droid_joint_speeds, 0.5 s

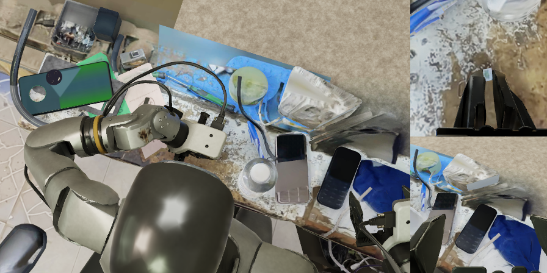R joints 22 -35 -69 -47 19 68 83, 165 -270 168, 74 34 -57, 41 -91 -2, 82. L joints -31 49 -49 -36 -17 51 -44, 174 6 11, -3 -65 -76, -100 4 0, 7. Camera 27 -23 983, 18 5 -98, 30 -96 0

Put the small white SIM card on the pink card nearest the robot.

[0.00, 0.00, 0.00, 0.00, 0.00, 0.00, 0.00, 0.00, -0.06, 0.16, 0.23, -0.21, -0.16, 0.16, -0.15, 1.00]
